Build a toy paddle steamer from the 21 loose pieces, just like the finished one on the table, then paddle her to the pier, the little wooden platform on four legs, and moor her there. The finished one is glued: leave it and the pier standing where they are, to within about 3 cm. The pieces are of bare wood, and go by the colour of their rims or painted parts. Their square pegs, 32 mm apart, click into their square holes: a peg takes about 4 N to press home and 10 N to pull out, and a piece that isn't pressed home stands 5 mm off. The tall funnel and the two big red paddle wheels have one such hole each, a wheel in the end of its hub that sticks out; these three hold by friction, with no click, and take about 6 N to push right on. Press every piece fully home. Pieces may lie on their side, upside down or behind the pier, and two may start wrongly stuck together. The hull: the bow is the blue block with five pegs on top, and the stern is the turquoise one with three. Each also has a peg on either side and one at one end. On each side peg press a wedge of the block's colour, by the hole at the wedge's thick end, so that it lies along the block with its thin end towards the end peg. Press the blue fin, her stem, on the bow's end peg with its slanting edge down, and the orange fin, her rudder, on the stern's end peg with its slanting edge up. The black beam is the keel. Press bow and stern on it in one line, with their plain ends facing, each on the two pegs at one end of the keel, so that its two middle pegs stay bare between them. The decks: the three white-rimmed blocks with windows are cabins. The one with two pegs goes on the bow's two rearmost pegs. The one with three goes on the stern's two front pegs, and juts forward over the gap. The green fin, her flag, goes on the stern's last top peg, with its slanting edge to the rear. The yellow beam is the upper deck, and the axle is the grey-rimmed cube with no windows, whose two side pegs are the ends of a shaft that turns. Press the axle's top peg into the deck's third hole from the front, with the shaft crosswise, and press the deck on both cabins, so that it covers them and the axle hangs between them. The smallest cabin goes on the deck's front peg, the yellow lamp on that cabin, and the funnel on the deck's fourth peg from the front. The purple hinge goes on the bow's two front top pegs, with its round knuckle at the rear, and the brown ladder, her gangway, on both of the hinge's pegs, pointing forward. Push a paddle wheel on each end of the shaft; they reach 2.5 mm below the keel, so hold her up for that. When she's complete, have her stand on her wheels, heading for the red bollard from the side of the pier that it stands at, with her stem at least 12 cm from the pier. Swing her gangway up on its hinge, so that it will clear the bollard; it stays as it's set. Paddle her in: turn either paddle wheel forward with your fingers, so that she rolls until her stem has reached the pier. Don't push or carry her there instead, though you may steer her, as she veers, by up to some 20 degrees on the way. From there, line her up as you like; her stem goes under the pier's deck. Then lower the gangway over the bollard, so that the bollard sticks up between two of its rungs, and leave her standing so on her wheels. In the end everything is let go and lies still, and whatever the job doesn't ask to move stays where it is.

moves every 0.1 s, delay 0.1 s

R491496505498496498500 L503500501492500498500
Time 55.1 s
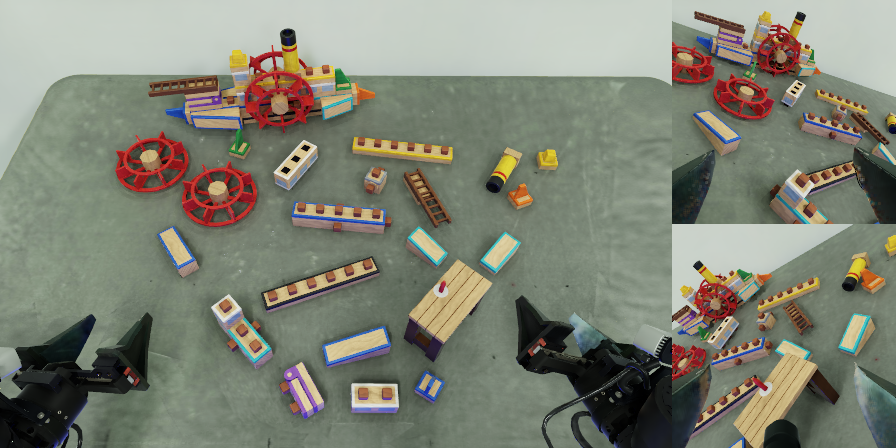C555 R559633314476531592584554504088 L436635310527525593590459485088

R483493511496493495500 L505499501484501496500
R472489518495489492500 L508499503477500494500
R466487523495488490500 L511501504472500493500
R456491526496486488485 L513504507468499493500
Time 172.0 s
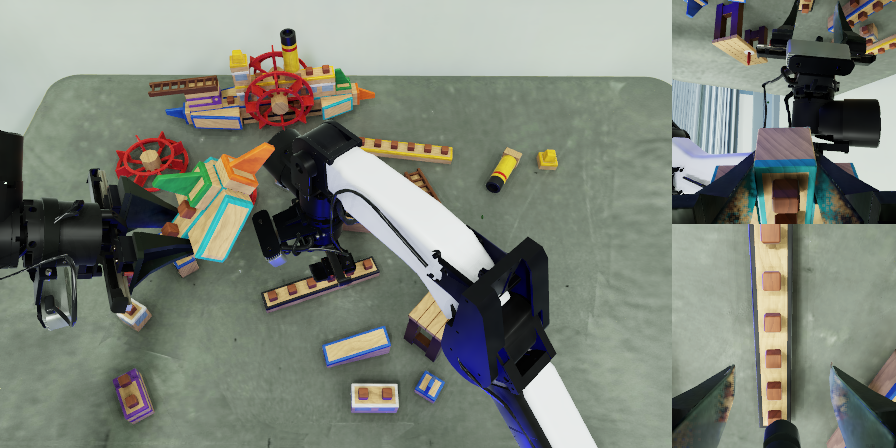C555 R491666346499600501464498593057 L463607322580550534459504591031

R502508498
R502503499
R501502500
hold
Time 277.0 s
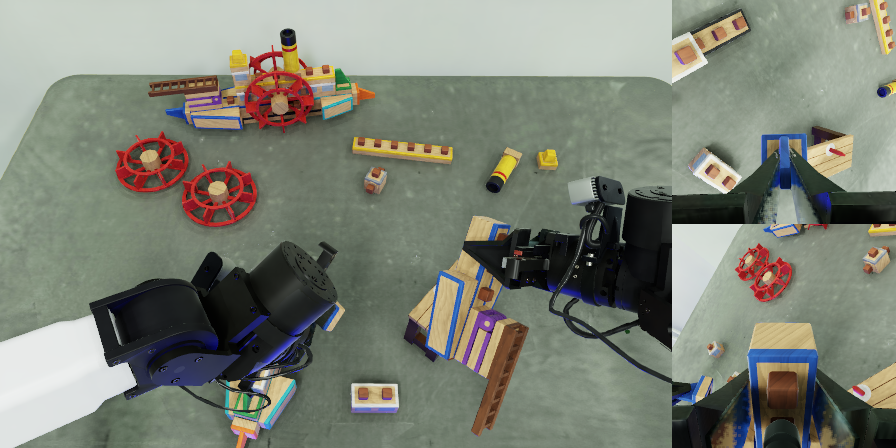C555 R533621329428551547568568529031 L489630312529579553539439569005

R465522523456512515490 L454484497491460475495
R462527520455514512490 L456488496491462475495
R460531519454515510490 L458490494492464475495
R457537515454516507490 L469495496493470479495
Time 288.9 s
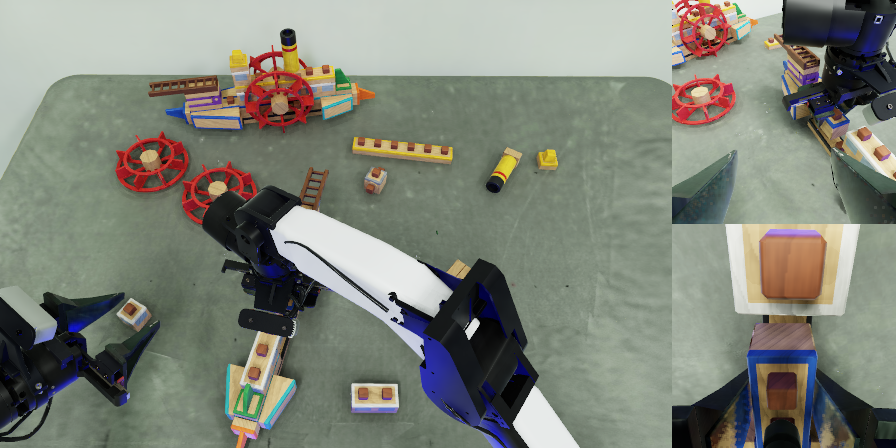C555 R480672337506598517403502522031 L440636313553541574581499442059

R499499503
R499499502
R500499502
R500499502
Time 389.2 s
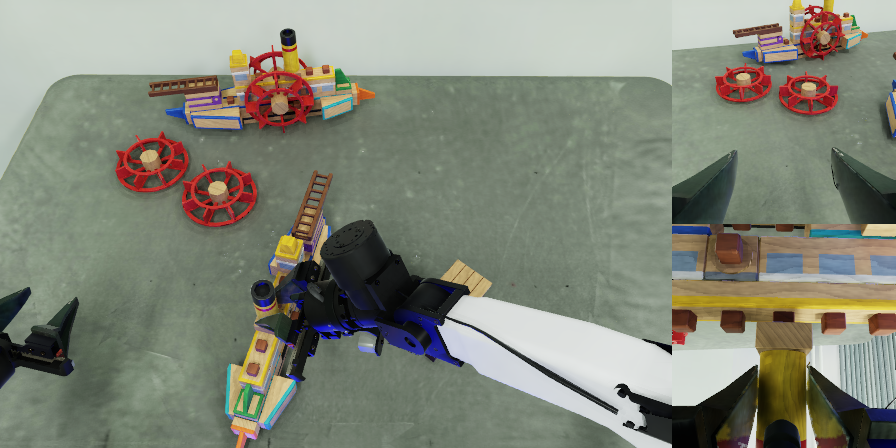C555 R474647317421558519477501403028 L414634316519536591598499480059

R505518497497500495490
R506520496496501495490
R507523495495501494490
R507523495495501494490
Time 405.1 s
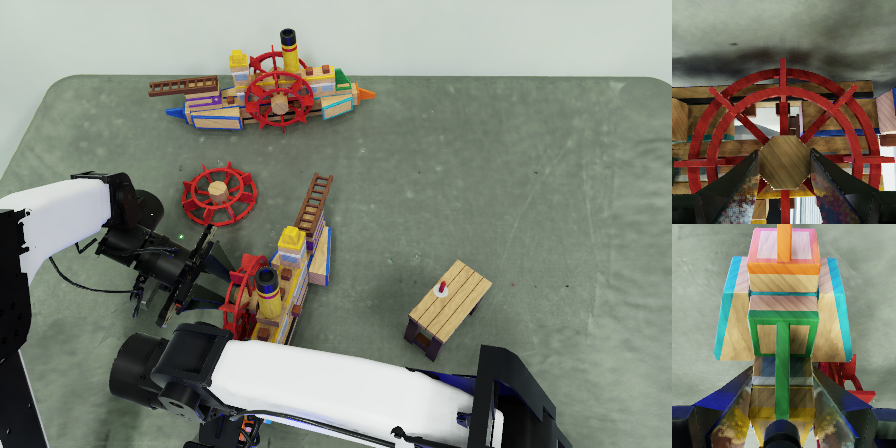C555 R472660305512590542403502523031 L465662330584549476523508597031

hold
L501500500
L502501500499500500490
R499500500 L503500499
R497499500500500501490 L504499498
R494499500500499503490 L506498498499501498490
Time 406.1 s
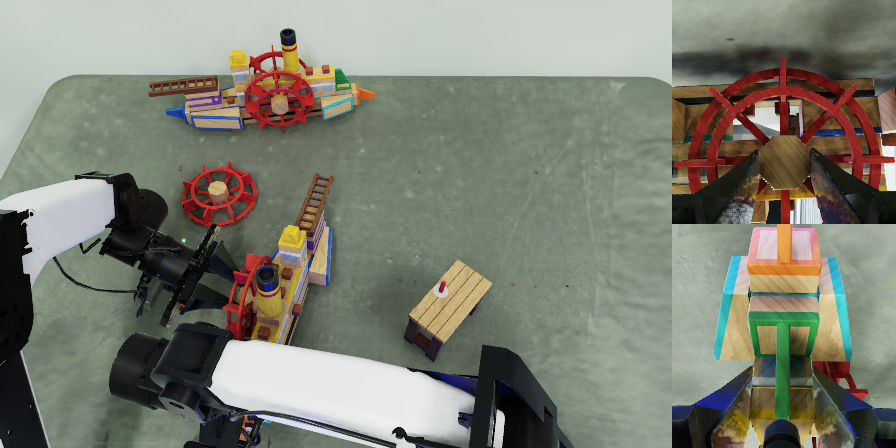C555 R473660305512590543403502523031 L467662330584548476523508597031

R484498501500497506490 L511494495497500496490
R483498501500497507490 L511493495497500496490
R481498501500497508490 L511493494497500496490
R481498501500497508490 L510493494498500496490
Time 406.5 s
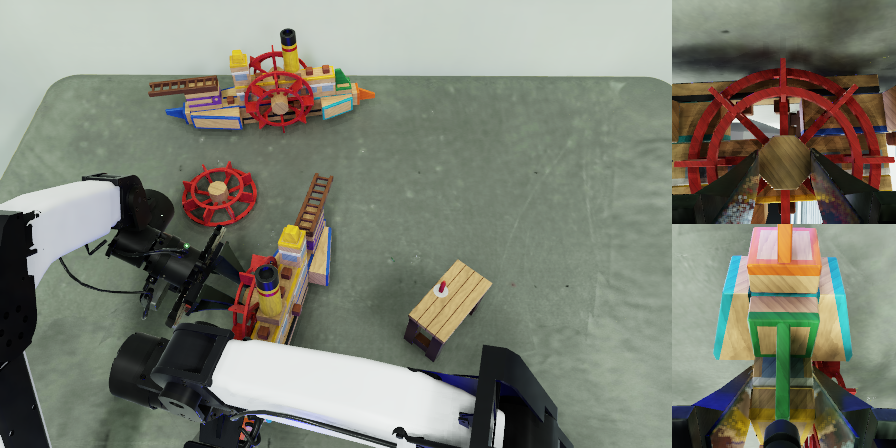C555 R473660305512590543403502523031 L469662330585548476523508597031

R481498501500497508490 L510493495498501496490
R491500500499499504490 L504497497499501498490
R501502500498501500490 L498501499499500501490
R501503499
R500502498
R499502498
R499502498
R499502498
R499503498
R500503498
R500503498
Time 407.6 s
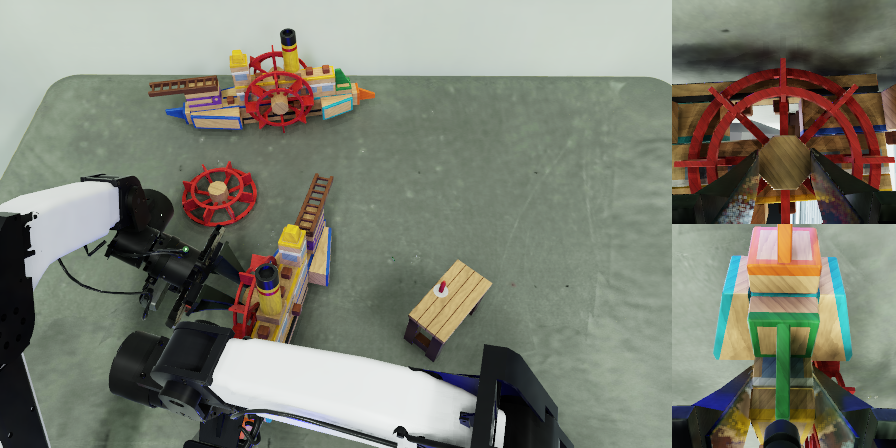C555 R472660305511590543403501523031 L468662329584548476523508597031

R500503498
R500503498
R500502498
R500502498
R500502499
R500502499
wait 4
L500500500500500500514
L500500500500500500514
L500500500500500500512
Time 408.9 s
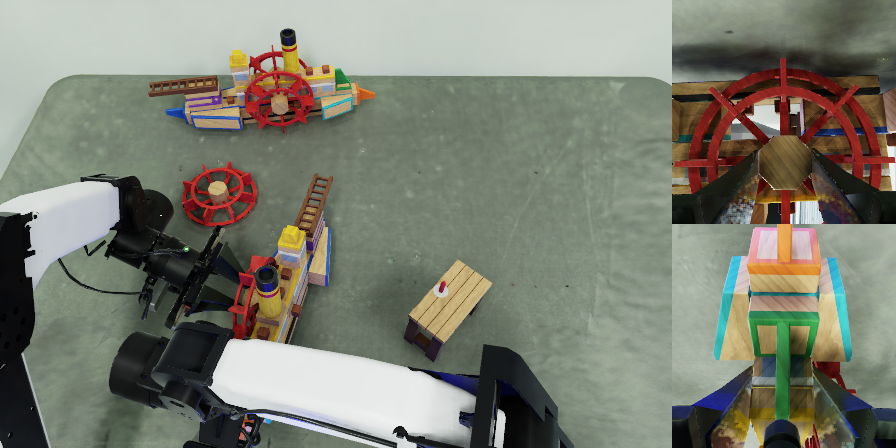C555 R472660305511590542403501523031 L468663328584548474523511597042

L501500504
L501500505503500499500
L501499504
L501499503
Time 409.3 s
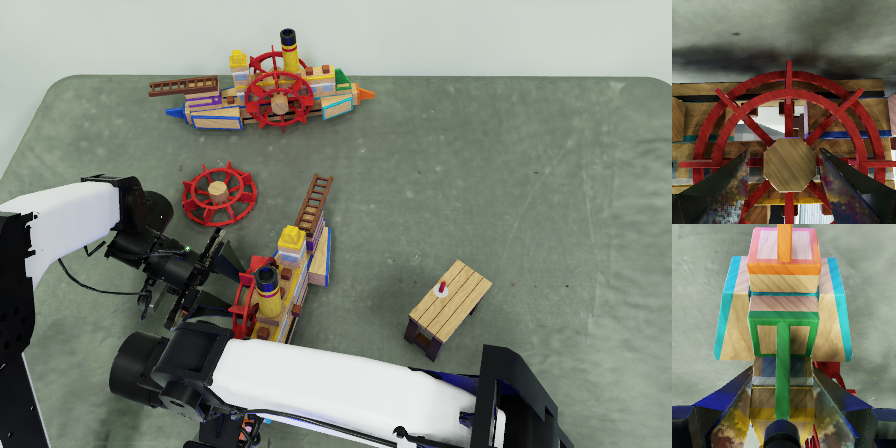C555 R472660305511590542403501523031 L468663329584549475523510597044

L494495504
L488491505
R501505498505500501490 L482489504
R501510495509500502490 L480489503
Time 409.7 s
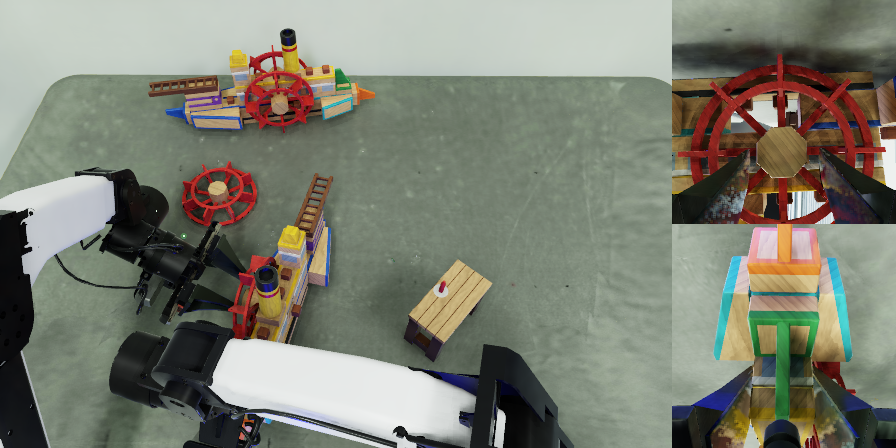C555 R473661305511590543403501523032 L465660331585548476522508597044

R501509495511500502490 L482492502
R500505497510501503490 L486493501
R499500498506500502521 L492497499
R499499499504500501521 L496499498
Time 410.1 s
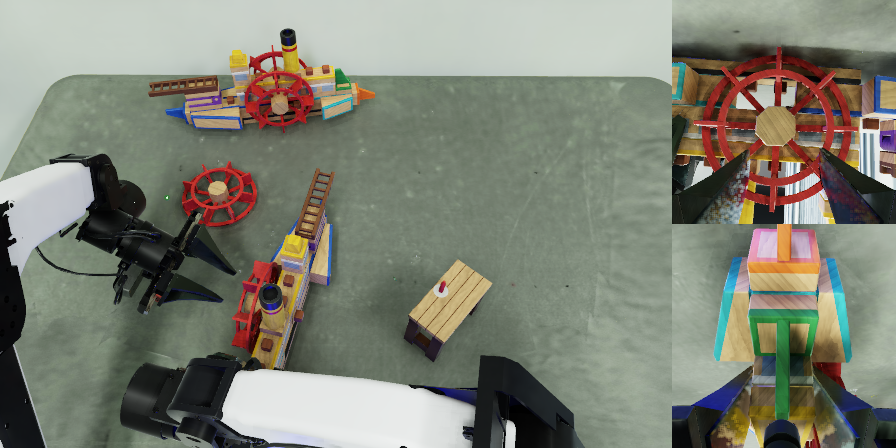C555 R473664304509585552403496523033 L460657332585548476522508597044

R499499498502500500518 L498500498
R499498498
R499497498
R499498498
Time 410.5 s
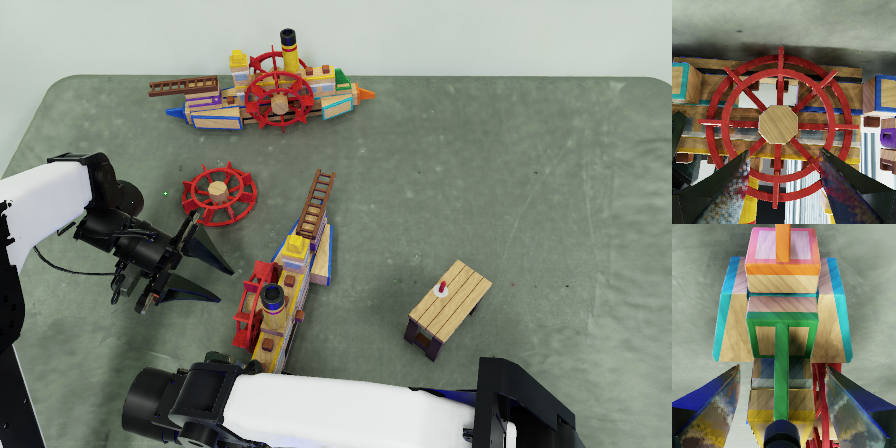C555 R473664304509585553403496523051 L460657332584548476523509597044

R500498498
hold
hold
hold
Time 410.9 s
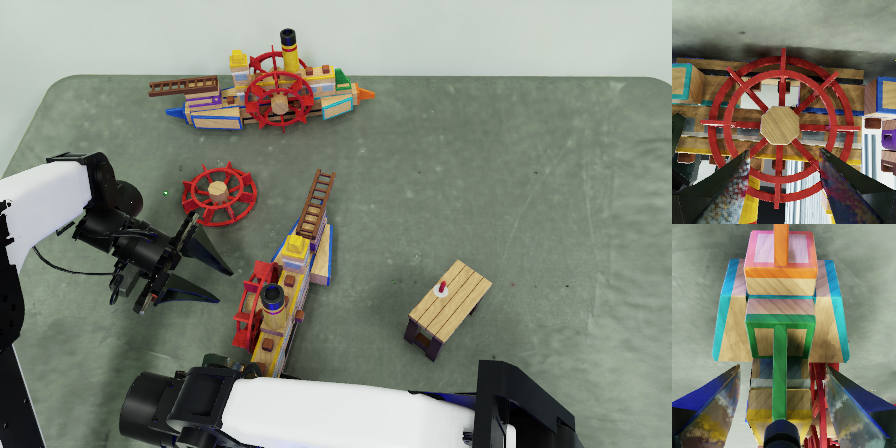C555 R473664303509584553403496523051 L459657332584548476523509597044

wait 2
R499483498 L492492504503502501500
R499466496500501501500 L485484507505503502500
R503449499499504505507 L484488510514510505500
R509441503498507508507 L485498512521516507500
R517438509497511514506 L489509517529522510500
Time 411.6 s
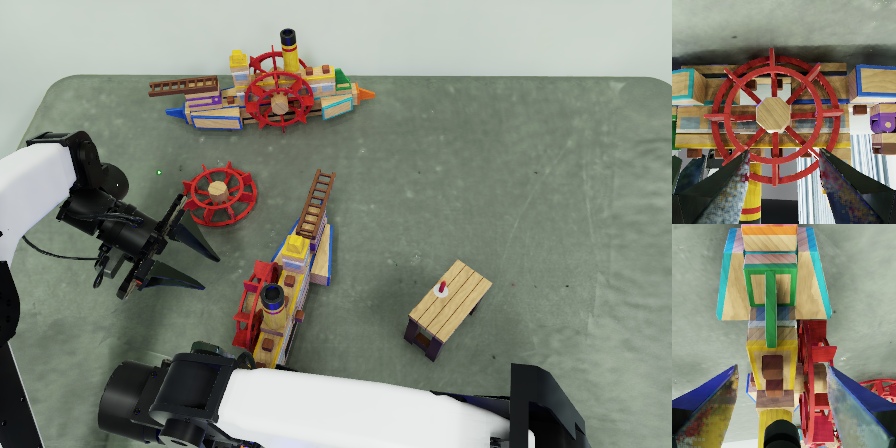C555 R473647303505584553404489526057 L454653336579557476533495594044

R523440513496515517500 L491514521532525512500
R530448516495519521500 L493515529535527514500
R534456516494522524500 L492513534536528514500
R538469518492526527500 L491511539536528515500
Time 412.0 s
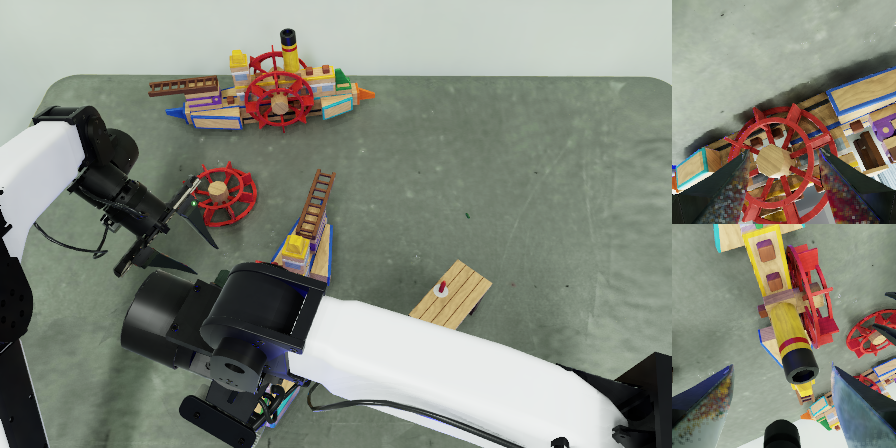C555 R484626310496587549418469548059 L450658345560578481563469571044

R538478519491529530500 L491510543535528516500
R538483517491530532500 L492511548534528518500
R537484514492531534500 L493511552534528519500
R537484510493531536500 L494507555534528521500
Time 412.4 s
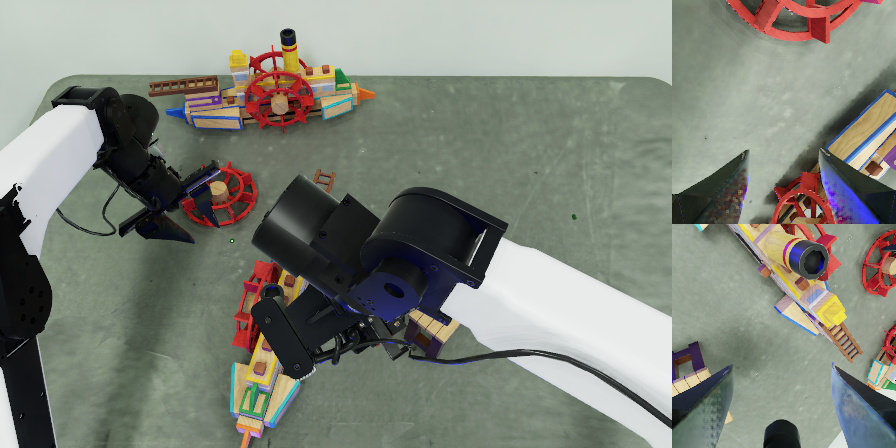C555 R499619316485588545451454574059 L447661358540592496587464535044

R537485509493530537500 L494503558534527522500
R536485505494529538500 L496498557531524521500
R536486502495529538500 L498495554528521521500
R534487498497527539500 L500499542521515516500
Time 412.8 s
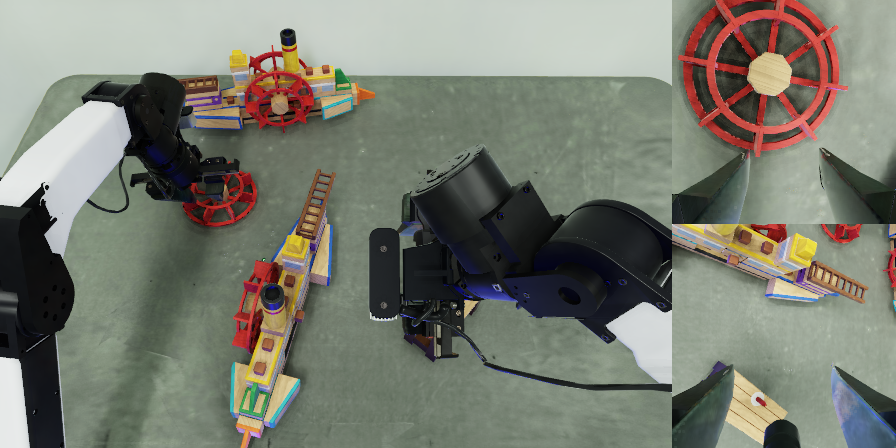C555 R519616318465580548513453587059 L445663378514596525599488491044

R534488496498527539500 L502503533516511512500
R530494494499524539500 L501503520509506506500
R527499493500522538500 L501500511505503502500
R519514494500517532500 L502498507503501500500
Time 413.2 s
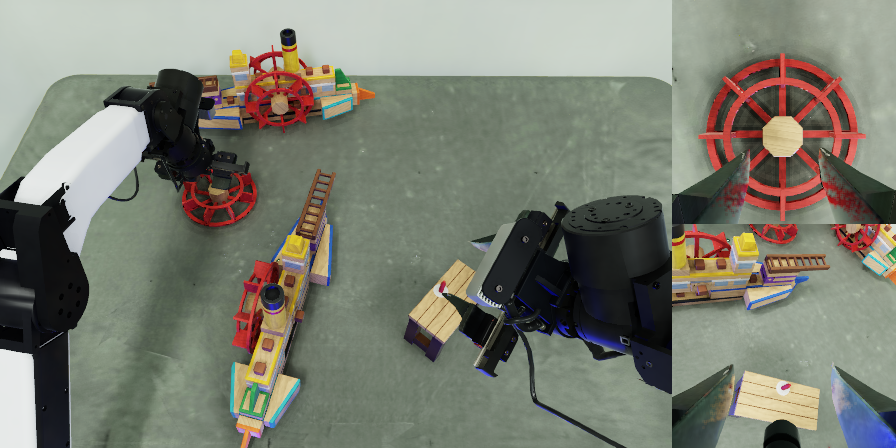C555 R534617315451563560559473576059 L444665385507594534598500480044

R513524496501513526500 L502498506503500499500
R509532497500510520500 L502498506503500499500
R508532498501508517500 L503498506
R505526499502506514500 L502498504
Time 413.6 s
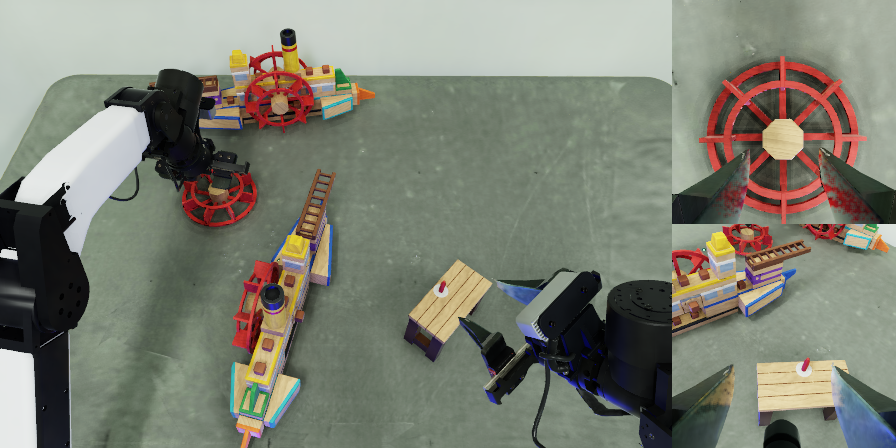C555 R539633313447553566576494565059 L444665386507593535598500480044

R504520500503504512500 L501498503
R501506502504502508500 L501499501
R499496502504500504500
R498490502504499502500
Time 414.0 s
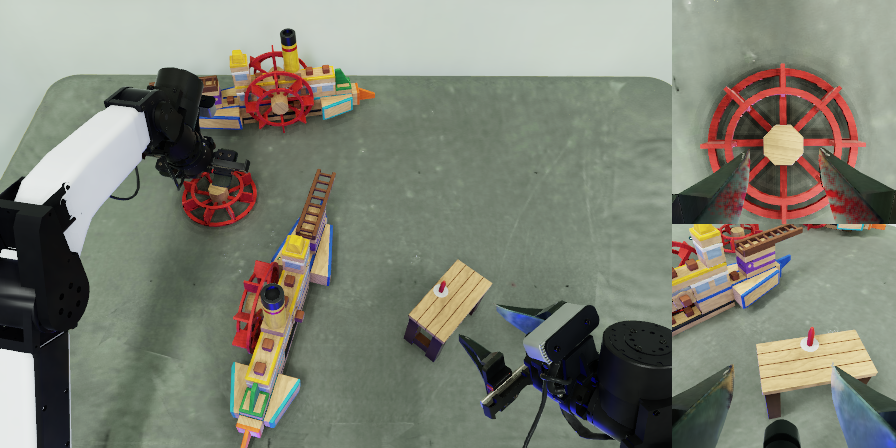C555 R541640312446549568579501562059 L444664387507593536598500480044

R498491502504499501500
R498492502504500501500
R499492502503500501500
R500495502
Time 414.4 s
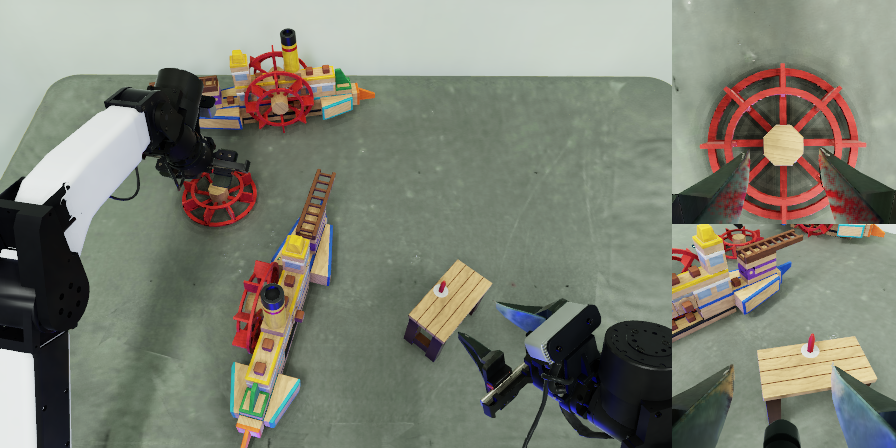C555 R540638313445546569578501562059 L444665386507593536598500480044

R500497501
hold
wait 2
L500508503
L499516505
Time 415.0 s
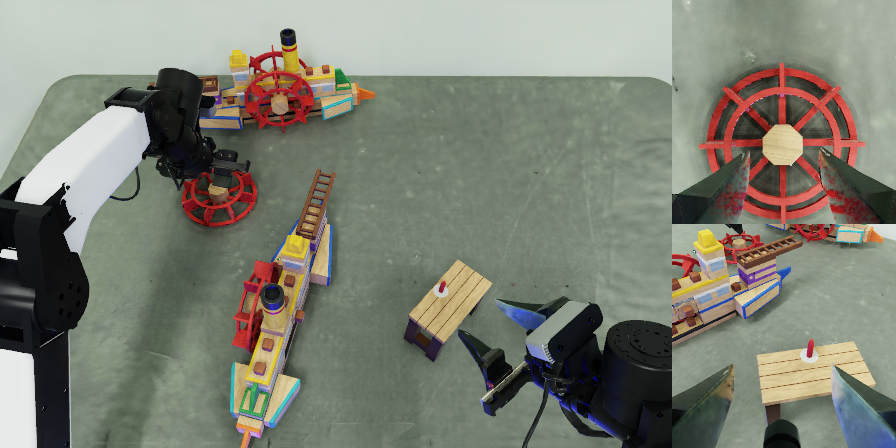C555 R540638313445546570578500562059 L445665387508593537598500480044

L499522505
L499525504
L499520504
L498516503
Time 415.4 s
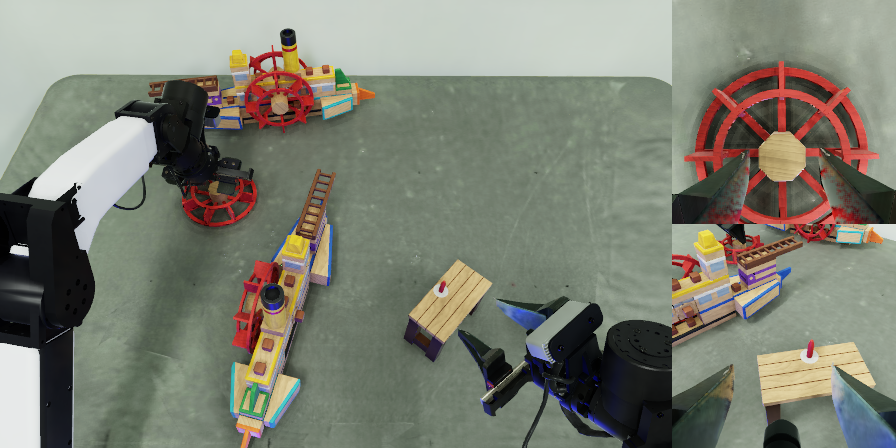C555 R540638313445546570578500562059 L445672388508593537598500480044

L498509502500500500460
L498505501500500500460
L498503500500500500470
L498503500500500501469
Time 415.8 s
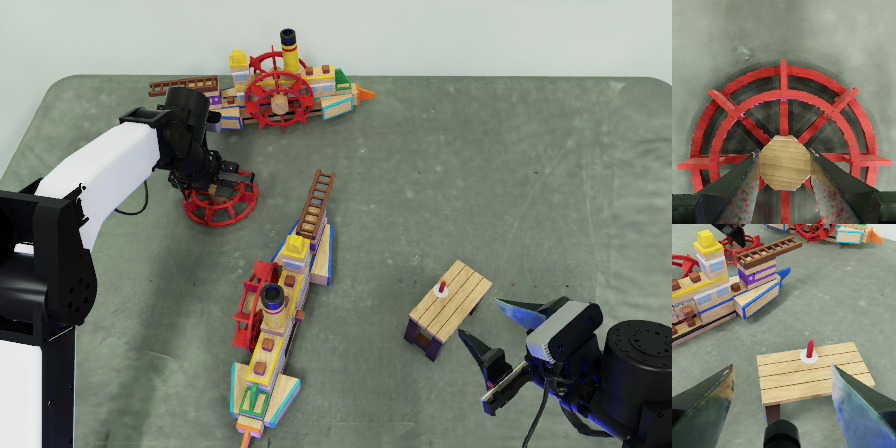C555 R540638313445546570579500562059 L445674388508593537598500480031

L498503500499500501469
L498503500
L498503500
L498503500
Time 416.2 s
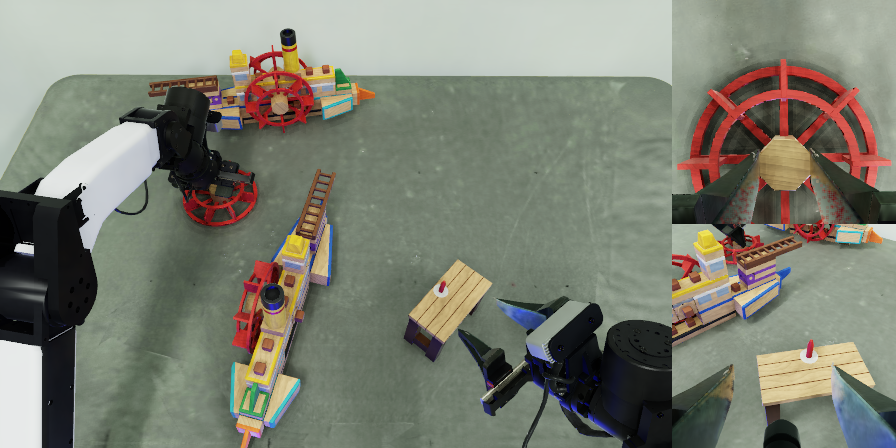C555 R540638313445546570579500562059 L445674389508593537598500480031

L498503500
L499502499
L499502499
L499502499
L499502499
L499502499
L499502499
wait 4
L501484498500501500490
L502467496
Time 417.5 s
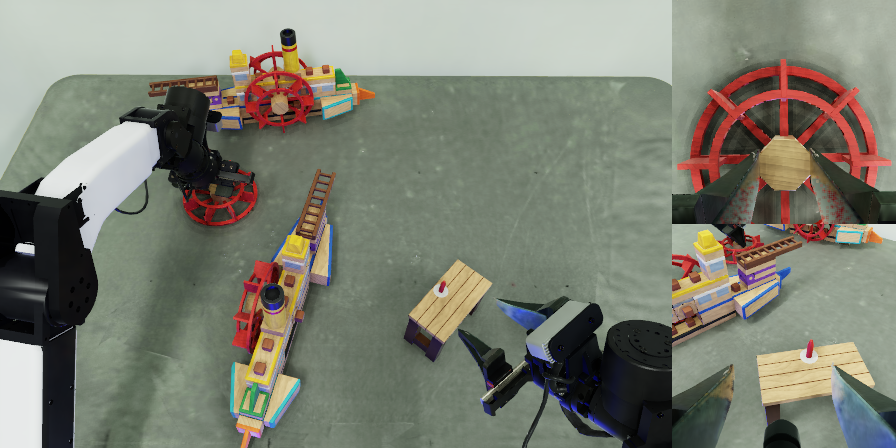C555 R540638313445546570579500562059 L445674388507593536598500480031

L511446490502505499490
L521430488505509498490
L532424482507513498490
L536428475506515498490
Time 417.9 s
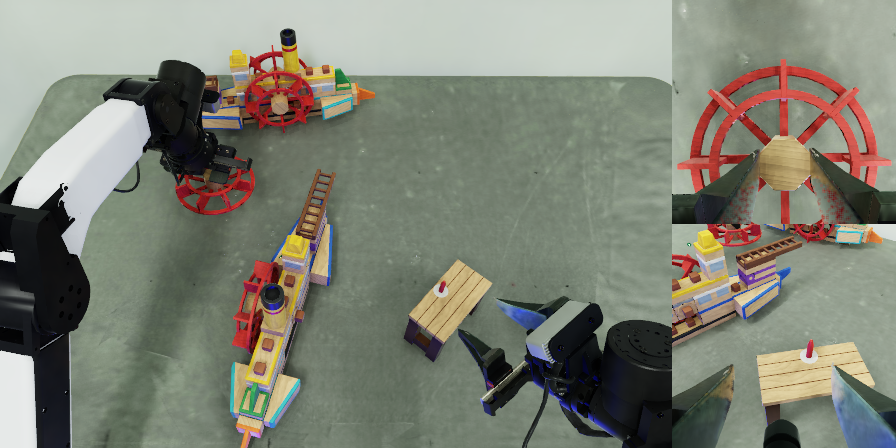C555 R540638313445546570579500562059 L449654384508592537596503472031

L539436467505517498490
L541442463504518497490
L548454458503521497490
L553464453502523497490
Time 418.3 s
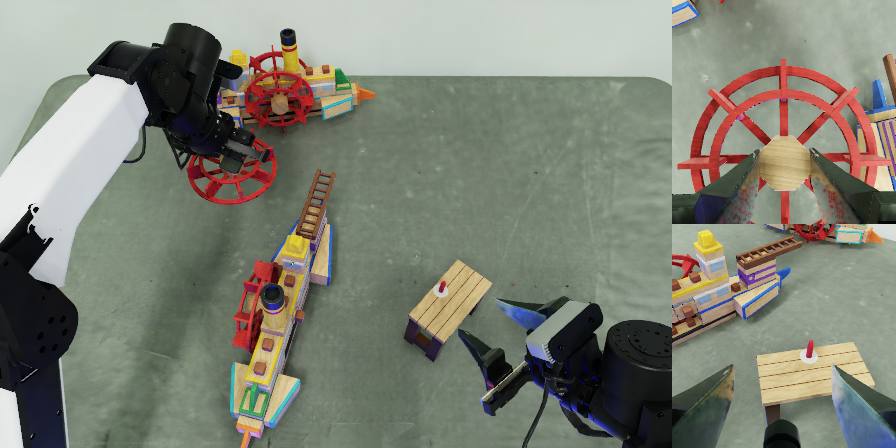C555 R540638313445546570579500562059 L462636371516591537588504453031

L554471447502525497490
L553473445502526497490
L549473442502526496490
L546474439502527496490
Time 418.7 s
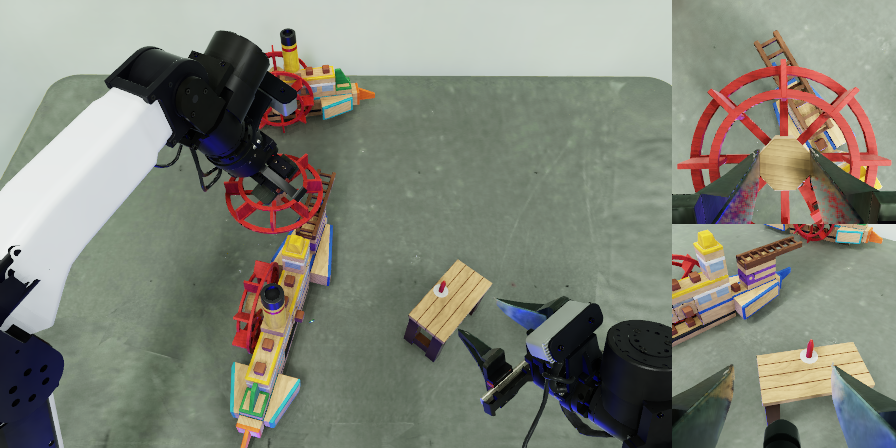C555 R540638313445546570579500562059 L479630354525592531572504431031

L541475435501527496490
L538475433501527496490
L532477430501527495490
L527478428501528495490
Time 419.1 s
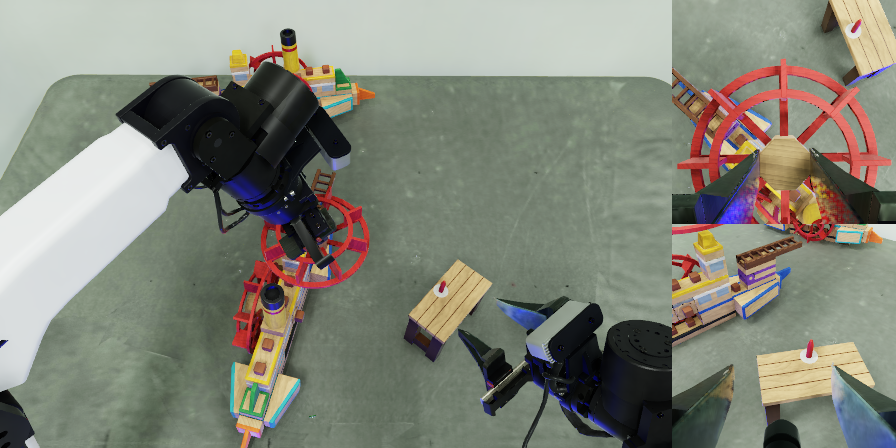C555 R540638313445546570579500562059 L494624327535591519542503409031

L523485435501526495490
L521493442501524496490
L521515465500518497490
L524531484500513497490
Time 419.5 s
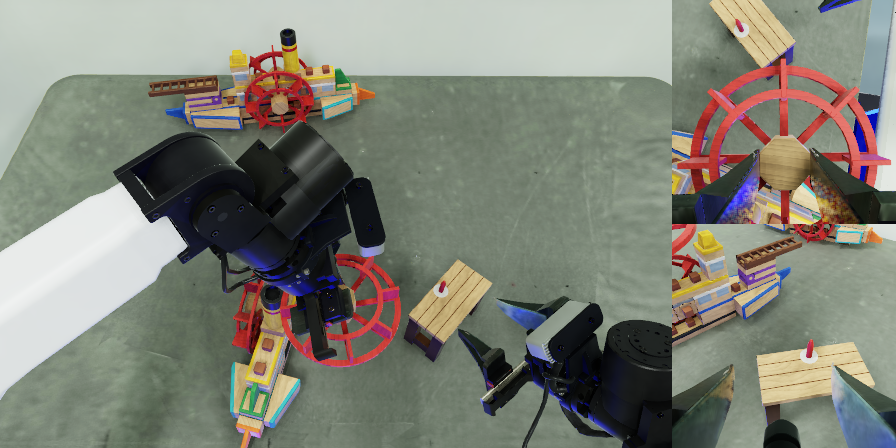C555 R540638313445546570579500562059 L500625308539592509516503401031

L523547499500508497490
L523553503500506497490
L518554502500505497490
L515553500500505497490
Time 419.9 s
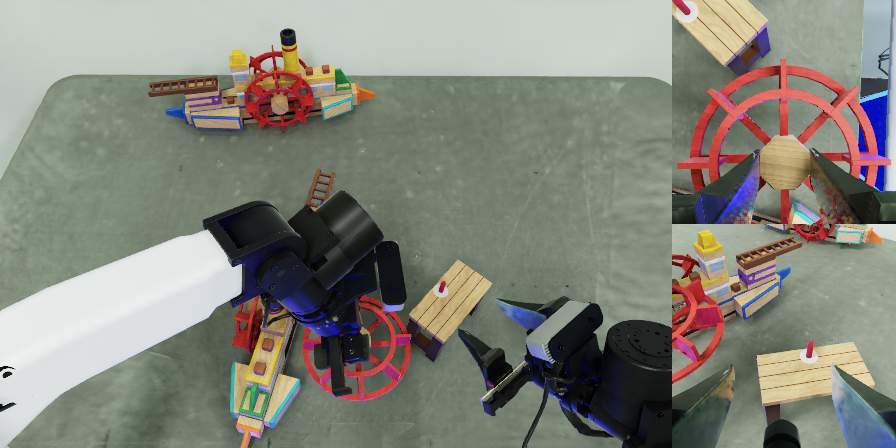C555 R540638313445546570579500562059 L505651307534594503507500400031

L512544498501505496490
L510536497501504495490
L510523498501503494490
L510515499501502494490
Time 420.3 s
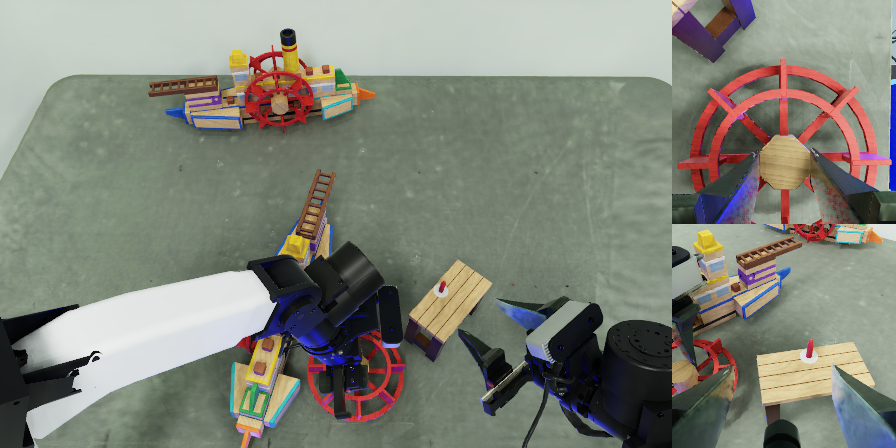C555 R540638313445546570579500562059 L505671306532595501504500400031

L511507500501502494490
L510503500500501495490
L509498499500501495490
L507497498500501496490
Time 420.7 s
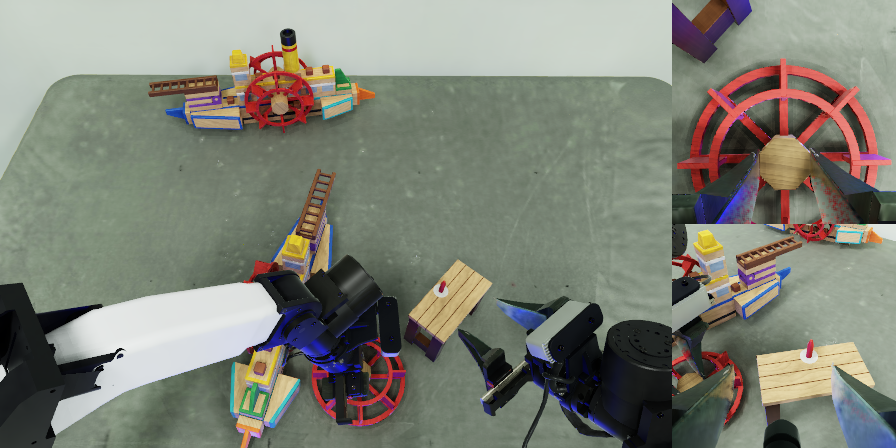C555 R540638313445546570579500562059 L507674307535594502503501400031

L505497498
L505497498
L504497498
L504497498
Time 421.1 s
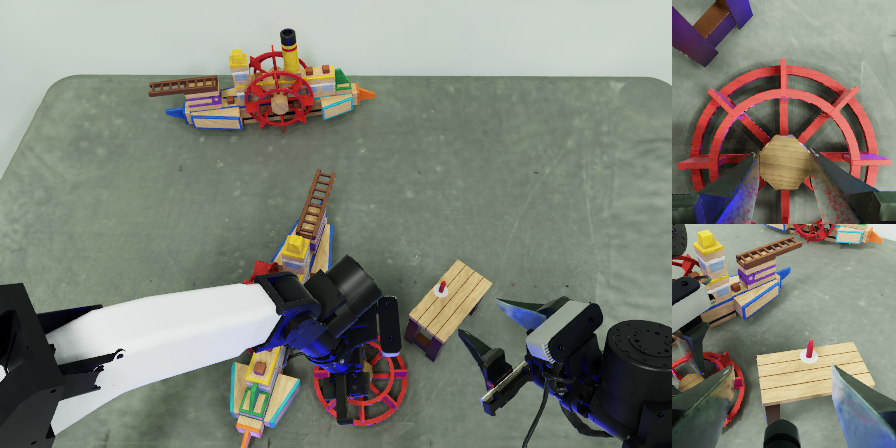C555 R540638313445546570579500562059 L507674307536593502503501400031

L504497498
L504497498
L503497498
L503497498
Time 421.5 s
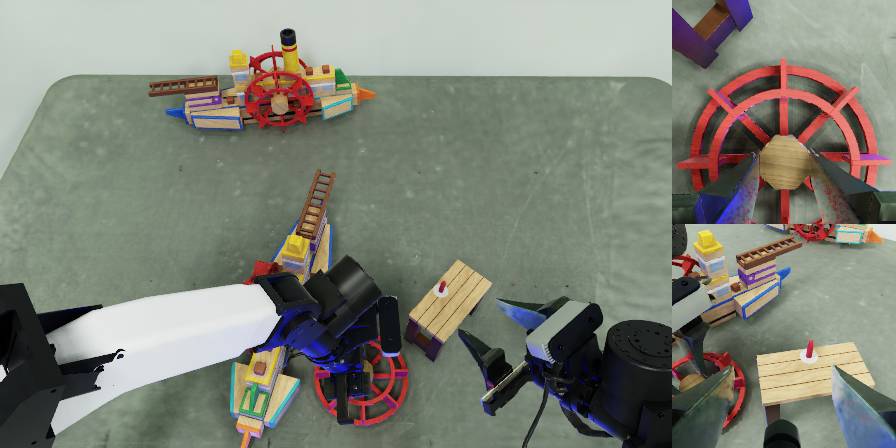C555 R540638313445546570579500562059 L507674307536593502503501400031

L502497498
L502498498
L501498500
L500498501
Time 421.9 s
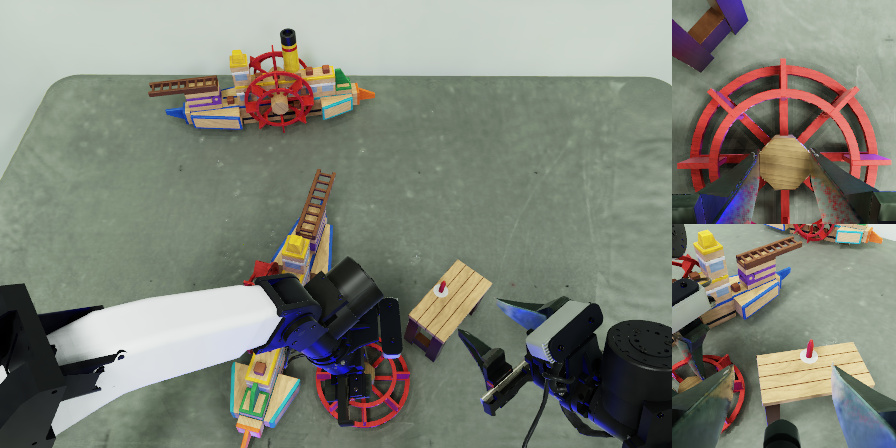C555 R540638313445546570579500562059 L508674306537593501502500400031

L500498501
L500498501
L500498501
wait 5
L500500500500500500514
L500500500500500500513
L500500500500500500511
hold
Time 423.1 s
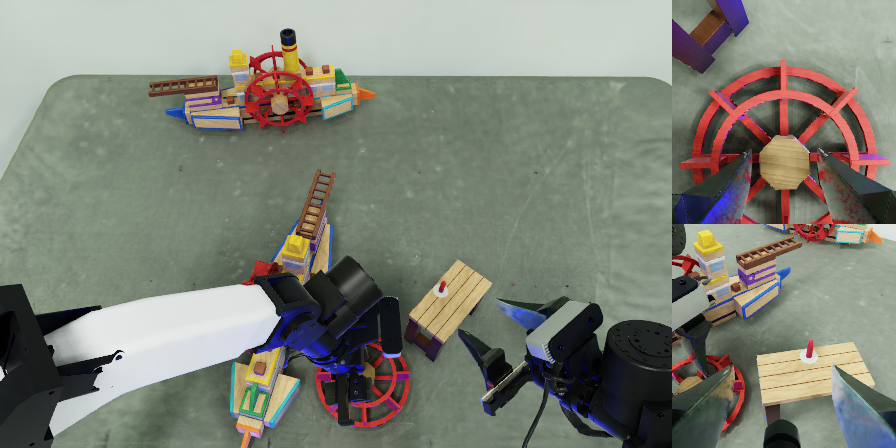C555 R540638313445546570579500562059 L508673306537593501502500400042

hold
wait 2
R496504501502495491500 L498484501
R492507502503490482500 L496467502
R489512502504484473500 L493449503501498498512
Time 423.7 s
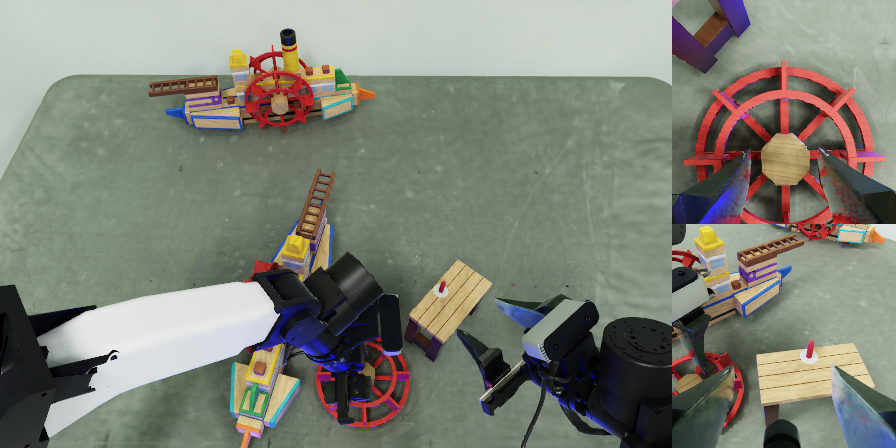C555 R539639313445550567575493566059 L507667307538593502503501400042

R488514502506481468500 L489443503501497497512
R486517501507478465495 L483440504502494495512
R486517500508476463495 L480439505503493493506
R486517499508474463489 L471443507503489491500
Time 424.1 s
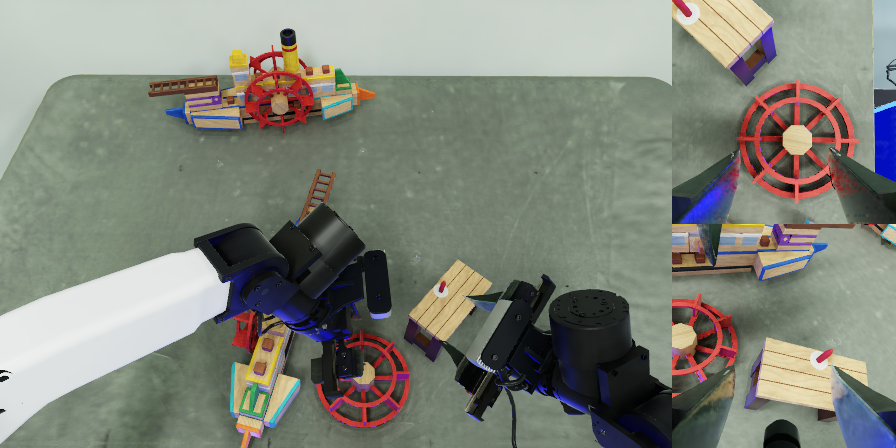C555 R533643314451564559550466580056 L504647309544590507507505400057

R487516498508473464491 L464447509503485489500
R486515497507471466492 L453457511504480485500
R486515497507470466500 L447465512505476483500
R486515496507469467500 L443470510507474481500
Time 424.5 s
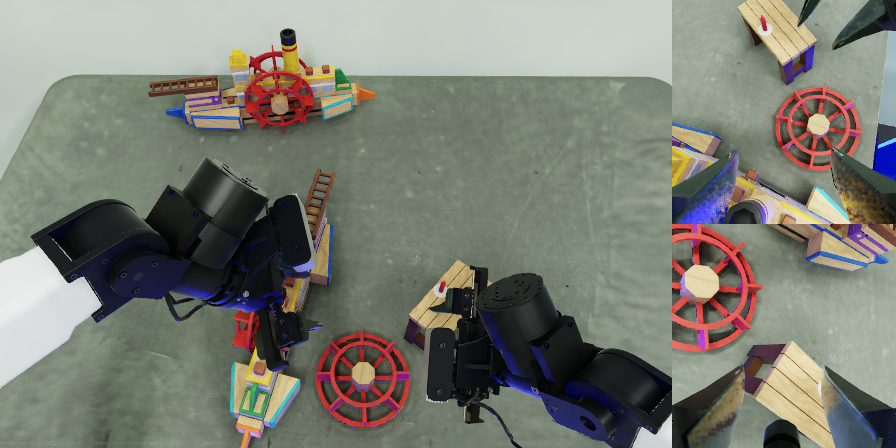C555 R526649313465580549493445583044 L485626313556579526533508406058

R486515495507469467500 L443472507509473479500
R486514493507469468500 L445480502510474479500
R486514493507468468500 L449485499511475479500
R486513492506467468500 L459503497509480483500
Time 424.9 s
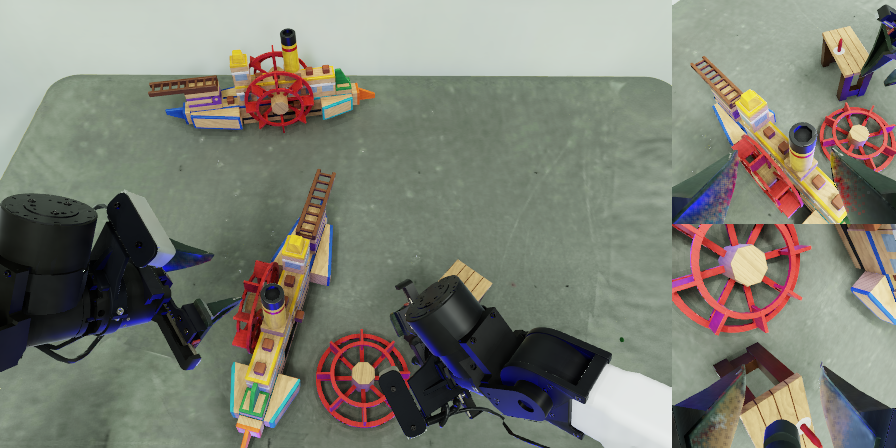C555 R519653311479586546441451564044 L463619313559558556565507424058

R486512492506467468500 L468517498507483486500
R486512491506467469500 L478532499504488491500
R487512491506468469500 L485537500504490493500
R488511491505470472500 L490534501503493495500
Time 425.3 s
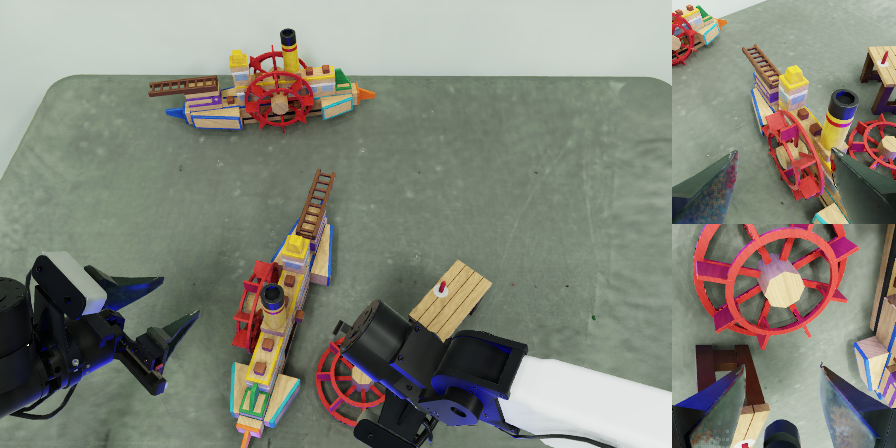C555 R512657308492587548408476529044 L454631312555548568578501437058

R490511492504472474500 L491528502503494496500
R494514494503479480500 L495512502503496497500
R497517496502485485500 L498501502502499498500
R500512498500493491500 L499495502
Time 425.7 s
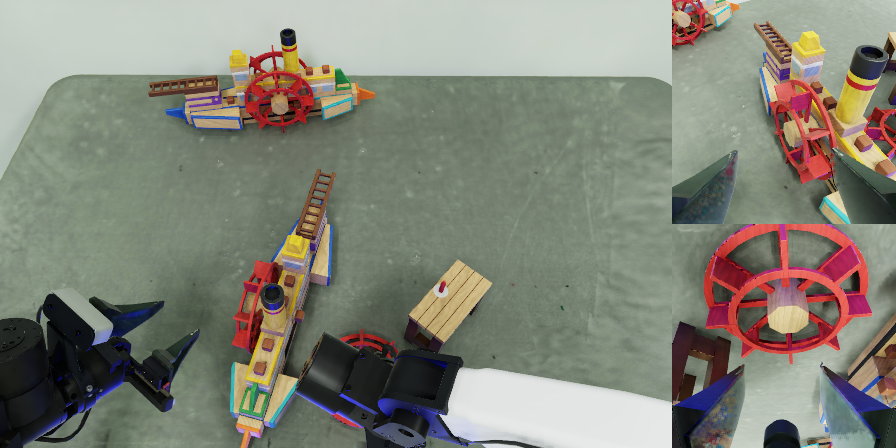C555 R508661306499586551400498501044 L452639312553546571581499441058

R501506499500497495500 L500497501
R502503499 L500497501
R503503499 L500497502
R503503499 L500497501
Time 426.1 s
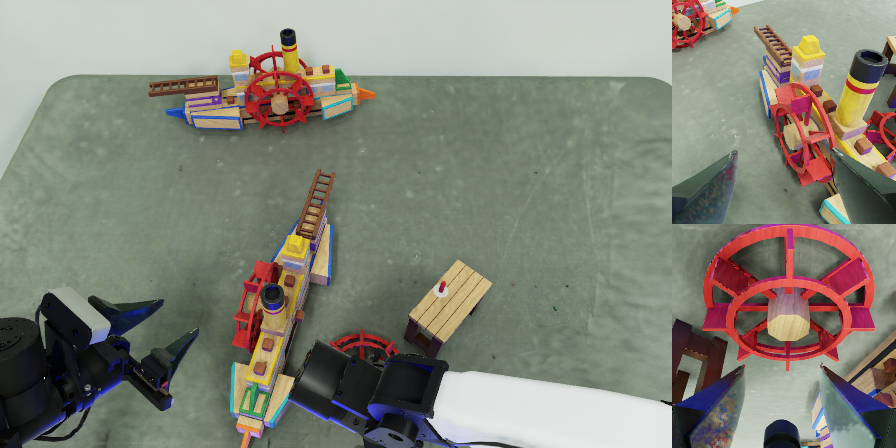C555 R508662306500585552400501500044 L452639312553545571580499440058

R503503499 L499498501
R502503499
R502502499
R501501499
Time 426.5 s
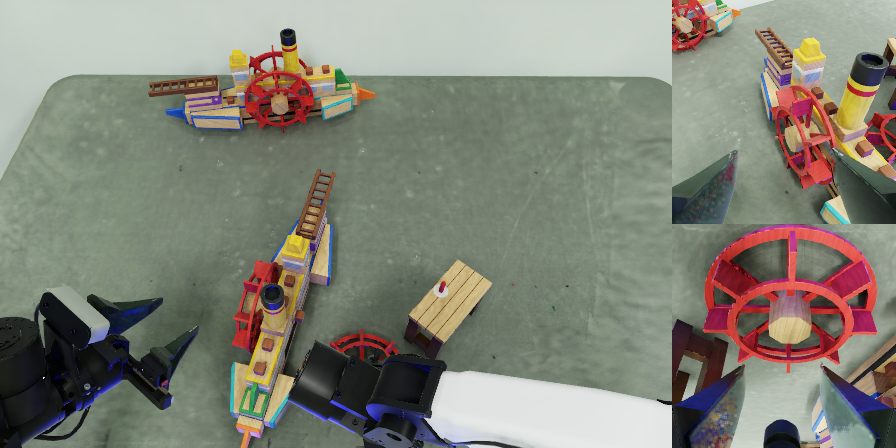C555 R508662306501586552400502499044 L452638312553545572580499441058

hold
hold
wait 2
R497509501500499501500
R494518503500499502500
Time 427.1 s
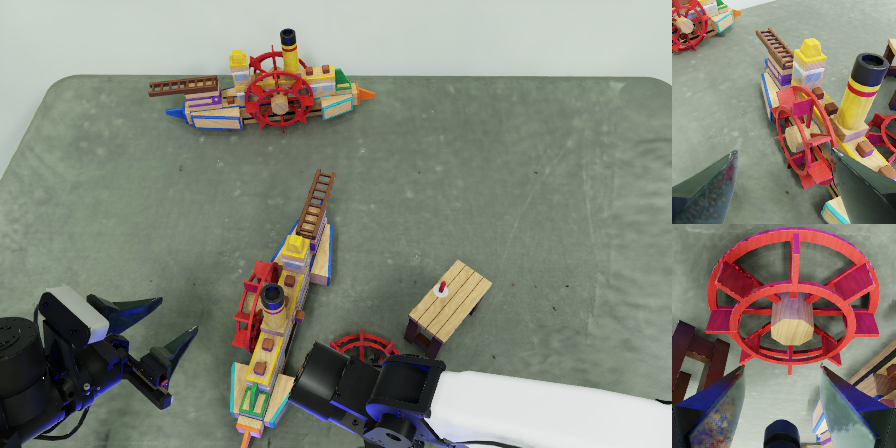C555 R509663306502586551400503499044 L451638312553545572581499441058

R493524505
R494523506
R496518504
R497513503
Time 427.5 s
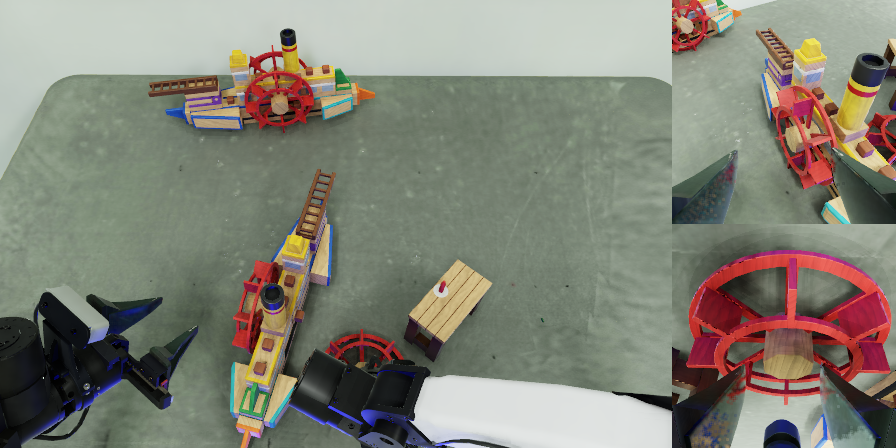C555 R508672307501586552400503498044 L451638312553545572581499441058

R497506501500500502460
R498503500499500502460
R498501500499500501470
R498501500499500501470
